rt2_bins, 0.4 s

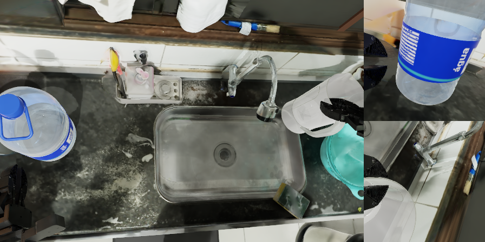R 513 -367 234, 59 38 -71, 53 -85 -1, 11. L 357 506 92, 91 17 -39, -31 -34 -89, 13. Camera 297 203 865, 25 -20 -95, -5 -98 19

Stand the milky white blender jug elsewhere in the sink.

0 149 98 128 129 127 125 255 140 138 122 159 125 124 224
